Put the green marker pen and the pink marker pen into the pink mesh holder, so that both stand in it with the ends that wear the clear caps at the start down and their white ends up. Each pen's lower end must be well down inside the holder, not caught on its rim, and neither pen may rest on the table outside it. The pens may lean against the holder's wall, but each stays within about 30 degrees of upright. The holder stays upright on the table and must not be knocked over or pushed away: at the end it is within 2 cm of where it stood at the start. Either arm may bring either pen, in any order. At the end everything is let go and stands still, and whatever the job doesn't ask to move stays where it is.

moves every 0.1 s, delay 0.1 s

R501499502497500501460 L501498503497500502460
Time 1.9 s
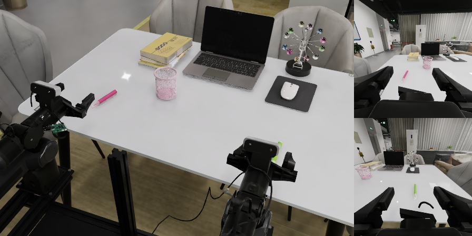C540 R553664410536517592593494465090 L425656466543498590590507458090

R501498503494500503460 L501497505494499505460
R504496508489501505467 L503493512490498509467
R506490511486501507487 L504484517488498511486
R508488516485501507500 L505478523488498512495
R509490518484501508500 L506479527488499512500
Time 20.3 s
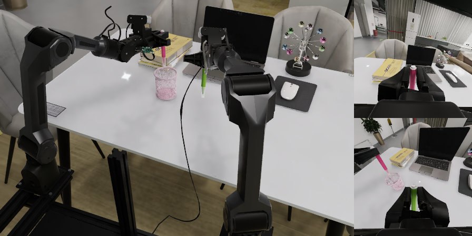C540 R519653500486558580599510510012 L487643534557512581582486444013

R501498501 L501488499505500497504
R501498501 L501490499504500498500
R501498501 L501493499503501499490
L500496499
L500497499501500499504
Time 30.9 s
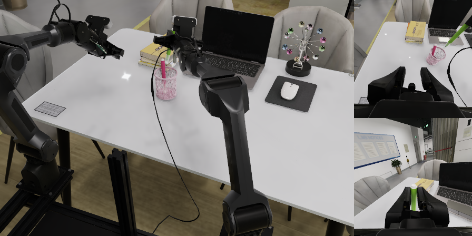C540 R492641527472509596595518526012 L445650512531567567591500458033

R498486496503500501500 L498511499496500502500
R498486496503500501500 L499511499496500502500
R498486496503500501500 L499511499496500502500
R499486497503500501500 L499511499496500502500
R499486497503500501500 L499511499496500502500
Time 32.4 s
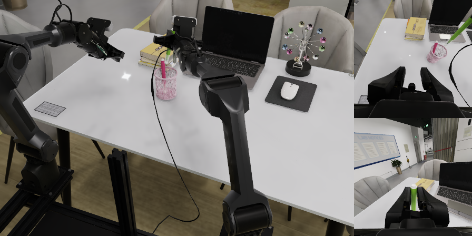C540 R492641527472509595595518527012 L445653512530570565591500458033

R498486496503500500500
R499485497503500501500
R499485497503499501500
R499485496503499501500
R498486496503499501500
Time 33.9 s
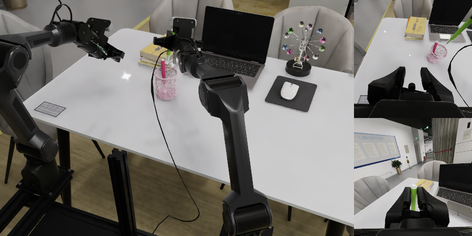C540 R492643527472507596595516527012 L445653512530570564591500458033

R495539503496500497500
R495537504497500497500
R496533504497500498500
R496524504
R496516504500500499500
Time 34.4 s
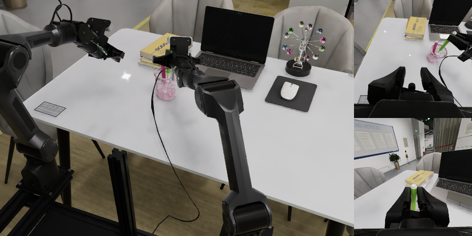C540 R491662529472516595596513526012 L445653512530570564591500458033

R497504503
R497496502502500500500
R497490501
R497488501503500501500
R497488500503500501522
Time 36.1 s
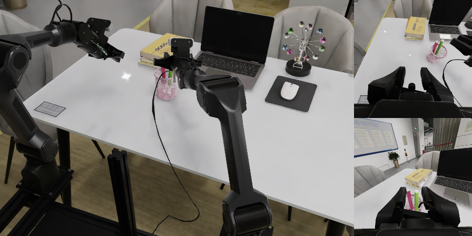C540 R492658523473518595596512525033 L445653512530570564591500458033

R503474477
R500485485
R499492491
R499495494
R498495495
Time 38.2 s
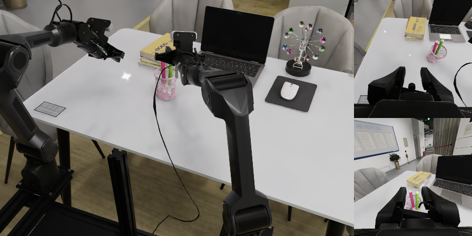C540 R494650517472516595596512526033 L445653512530570564591500458033

R499497497
R498497497
R498497497
R499497498
R499497498
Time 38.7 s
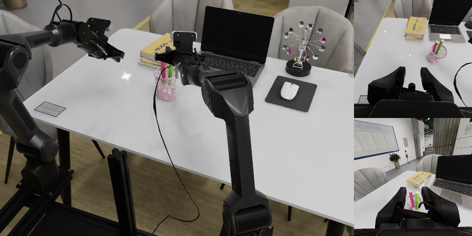C540 R494650517472516595596512526033 L445653512530570564591500458033

R499497497
R498497497
R499497498
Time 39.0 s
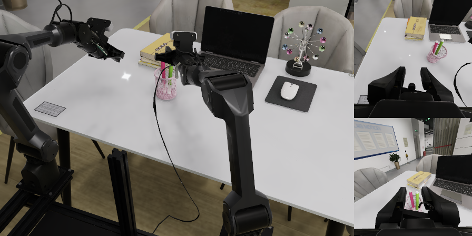C540 R494650517472516595596512526033 L445653512530570564591500458033

R499497498
R499497498
R499496497
R499497497
R499497497
R499497497
done
